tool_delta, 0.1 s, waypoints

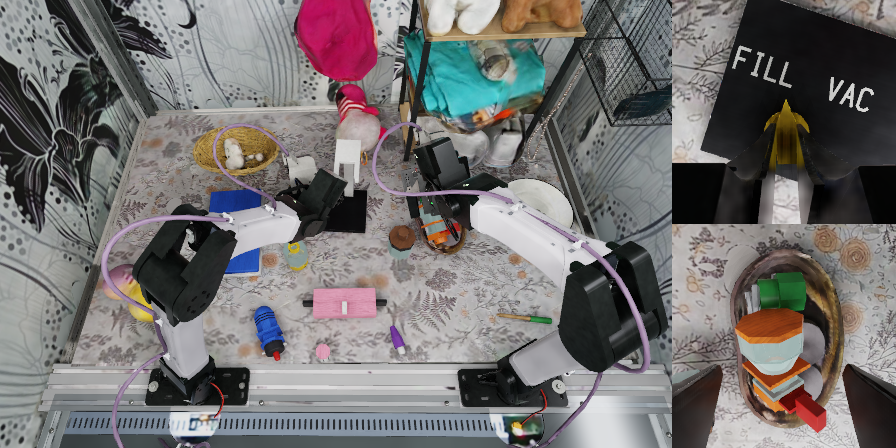R 194 731 481, 7 73 68, 97 -20 11, 82. L -97 814 509, -18 65 74, 97 -1 24, 12. Camera 852, -3 86 50, 100 3 0

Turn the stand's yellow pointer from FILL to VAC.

R500500500501500500499 L499500500500500499488
